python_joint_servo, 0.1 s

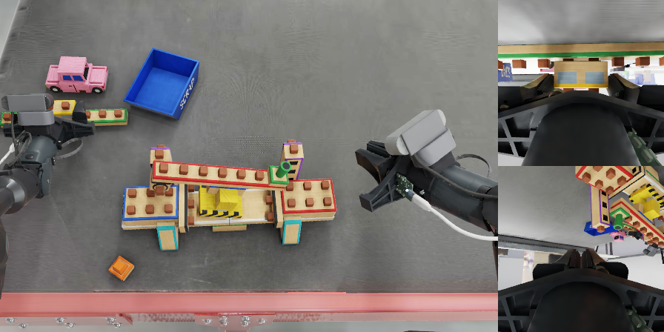R joints -14 64 -55 53 51 -69, 323 -215 243, 68 48 -56, -58 82 1, 0. L joints 9 118 -63 8 -27 -5, 547 331 46, 92 3 -39, -2 100 2, 63. Camera -6 -4 840, 46 -5 -88, -4 -100 3
right.servo_j([-0.240, 1.123, -0.954, 0.919, 0.892, -1.210])
right.gripper.move(0.000)
left.servo_j([0.159, 2.059, -1.105, 0.147, -0.476, -0.080])
left.gripper.move(0.063)

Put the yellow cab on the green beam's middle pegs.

left.servo_j([0.160, 2.056, -1.147, 0.210, -0.304, -0.166])
left.gripper.move(0.022)
